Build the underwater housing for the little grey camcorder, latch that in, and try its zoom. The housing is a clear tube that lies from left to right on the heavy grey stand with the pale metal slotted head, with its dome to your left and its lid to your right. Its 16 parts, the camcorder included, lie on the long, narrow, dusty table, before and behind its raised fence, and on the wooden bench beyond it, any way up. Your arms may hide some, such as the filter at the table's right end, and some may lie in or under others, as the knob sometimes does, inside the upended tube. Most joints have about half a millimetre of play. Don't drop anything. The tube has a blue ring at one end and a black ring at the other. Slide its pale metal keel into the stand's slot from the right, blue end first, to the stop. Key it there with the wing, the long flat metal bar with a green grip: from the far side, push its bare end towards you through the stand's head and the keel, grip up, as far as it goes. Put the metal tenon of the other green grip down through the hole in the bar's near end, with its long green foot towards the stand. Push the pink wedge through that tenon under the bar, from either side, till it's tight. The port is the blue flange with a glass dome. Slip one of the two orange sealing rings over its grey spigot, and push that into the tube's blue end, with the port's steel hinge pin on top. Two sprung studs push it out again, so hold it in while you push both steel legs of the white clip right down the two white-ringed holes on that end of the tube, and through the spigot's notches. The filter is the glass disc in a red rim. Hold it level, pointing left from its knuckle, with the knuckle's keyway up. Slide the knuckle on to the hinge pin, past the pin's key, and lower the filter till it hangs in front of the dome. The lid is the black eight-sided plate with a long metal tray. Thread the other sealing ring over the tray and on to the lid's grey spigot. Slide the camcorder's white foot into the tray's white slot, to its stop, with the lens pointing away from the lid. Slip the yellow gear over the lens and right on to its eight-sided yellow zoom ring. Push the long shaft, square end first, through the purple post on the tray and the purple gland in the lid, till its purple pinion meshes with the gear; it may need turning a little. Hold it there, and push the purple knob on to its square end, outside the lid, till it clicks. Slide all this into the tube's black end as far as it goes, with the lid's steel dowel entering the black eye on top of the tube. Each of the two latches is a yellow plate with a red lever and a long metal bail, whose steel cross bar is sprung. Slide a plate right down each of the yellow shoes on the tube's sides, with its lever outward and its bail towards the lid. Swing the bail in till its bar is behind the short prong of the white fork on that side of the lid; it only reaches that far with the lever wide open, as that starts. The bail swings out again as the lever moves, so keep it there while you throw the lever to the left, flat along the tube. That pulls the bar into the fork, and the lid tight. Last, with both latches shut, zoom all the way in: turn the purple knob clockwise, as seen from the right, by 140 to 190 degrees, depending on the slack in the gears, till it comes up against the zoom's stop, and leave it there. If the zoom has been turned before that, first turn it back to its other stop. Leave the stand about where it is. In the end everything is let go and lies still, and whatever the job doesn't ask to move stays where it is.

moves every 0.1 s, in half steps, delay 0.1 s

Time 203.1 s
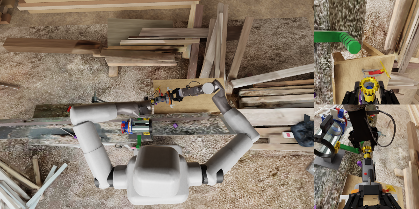C572 R518766350418557502483473595026e611721278 L481782347502589546484455588037e415683295

hold
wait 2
L506500500502500498490
L510502500502498498490
L514502497e526482501
